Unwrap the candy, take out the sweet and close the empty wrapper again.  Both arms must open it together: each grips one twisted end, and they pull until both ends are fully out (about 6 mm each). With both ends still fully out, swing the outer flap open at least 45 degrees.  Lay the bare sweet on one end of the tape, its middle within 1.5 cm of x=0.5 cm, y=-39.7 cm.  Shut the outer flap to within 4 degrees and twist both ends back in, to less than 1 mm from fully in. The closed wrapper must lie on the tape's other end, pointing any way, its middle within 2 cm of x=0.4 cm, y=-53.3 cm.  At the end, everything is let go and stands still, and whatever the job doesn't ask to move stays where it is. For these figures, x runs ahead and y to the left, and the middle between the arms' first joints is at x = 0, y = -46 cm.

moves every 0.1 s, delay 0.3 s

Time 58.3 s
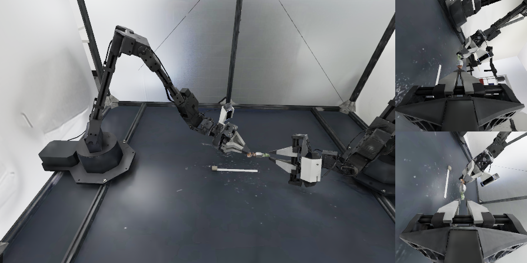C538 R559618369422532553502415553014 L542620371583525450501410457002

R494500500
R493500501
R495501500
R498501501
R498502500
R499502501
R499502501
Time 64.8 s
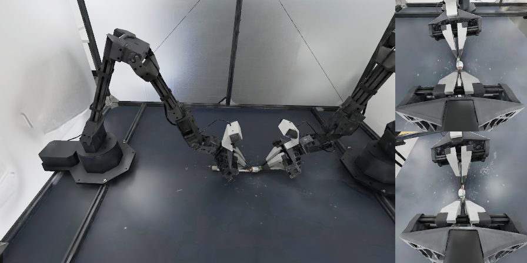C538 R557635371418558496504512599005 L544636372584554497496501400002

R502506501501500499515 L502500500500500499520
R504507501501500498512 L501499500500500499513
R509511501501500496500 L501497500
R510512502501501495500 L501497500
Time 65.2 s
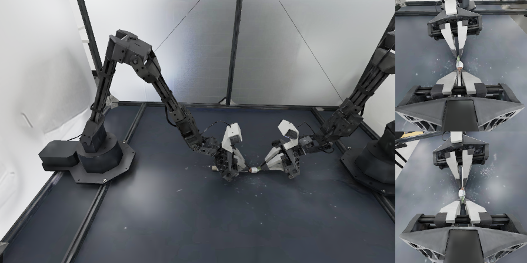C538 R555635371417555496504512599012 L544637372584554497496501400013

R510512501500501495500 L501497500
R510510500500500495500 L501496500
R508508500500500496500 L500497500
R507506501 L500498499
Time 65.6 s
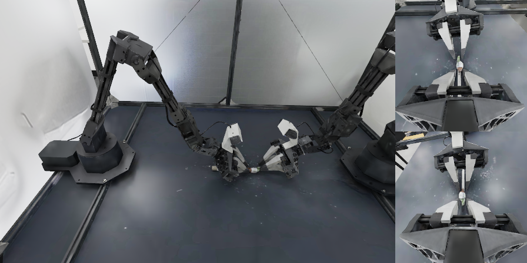C538 R554635371416554497504511599019 L544638372584554497496501400020

R504503501
R502501501
R502501501 L500498500
hold
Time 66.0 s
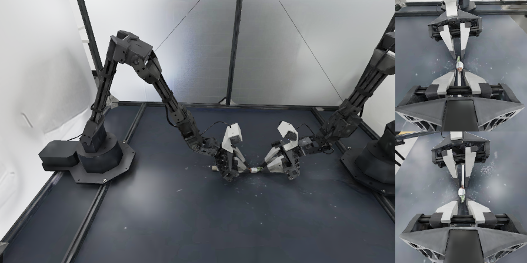C538 R556637371418557497504511599019 L544637372585553497496501400020

L500498500
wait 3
R505492500500500500505 L495491500
R510485500 L490484500
R513475500 L484478501500500501506
R513467499 L481475501500500501506
R514461499 L478472501
R515459499 L477468501
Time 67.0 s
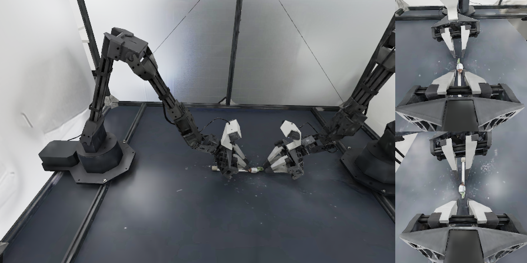C538 R560635370420559496504511599023 L543633372585552497496501400022

R509471500 L484482501
R503485500 L490496502
R498493500 L494506501500500503500
R497495500 L496506501
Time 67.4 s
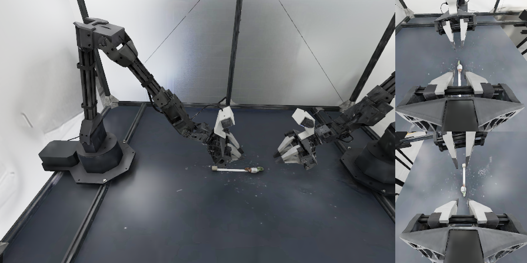C538 R565624370419559496504511599023 L537621372586551497495502400026

R496495500 L497506500
R496494500 L497505501
R496496500 L498504501
R496496500 L498504501
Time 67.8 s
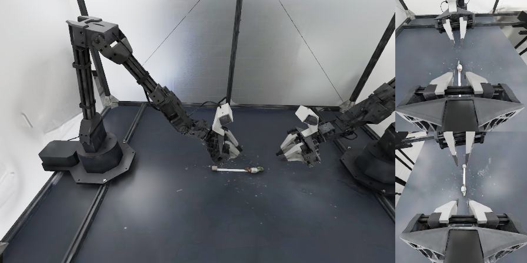C538 R566622370419559497504511599023 L536620372586552496495502400026

R498498500 L499502501
R498498501
R498498501 L499502500
R498499500
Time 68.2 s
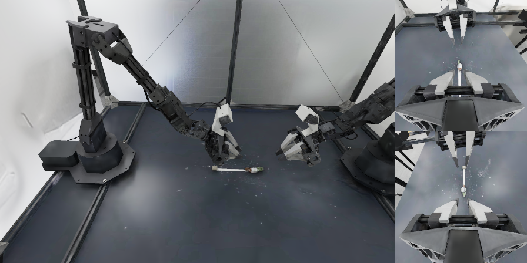C538 R566621370419558497504511599023 L536620372585552497495501400026

R498499500
L500502500
hold
hold
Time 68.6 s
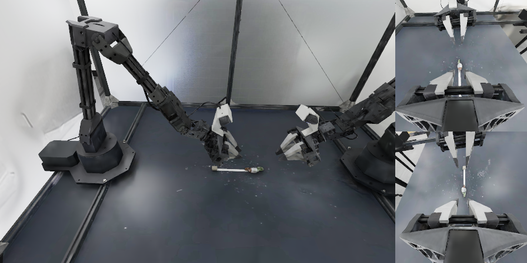C538 R566621370418558497504511599023 L536620372585553497495501400026

hold
hold
hold
hold
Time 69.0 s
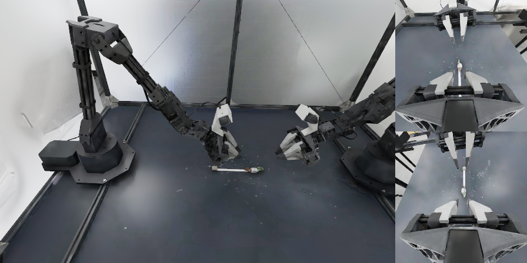C538 R566621370418557497504511599023 L536620372585553497495501400026

hold
hold
hold
hold
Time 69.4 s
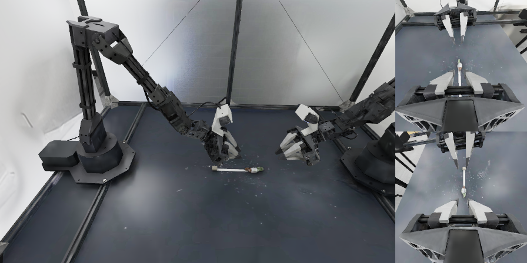C538 R566621370418557497504511599023 L536621373585553497495501400026

hold
hold
hold
hold
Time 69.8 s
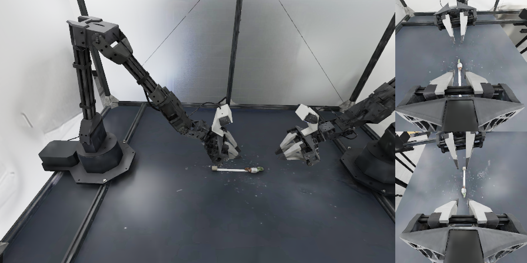C538 R566621370418557497504511599023 L536621373585553497495501400026

done
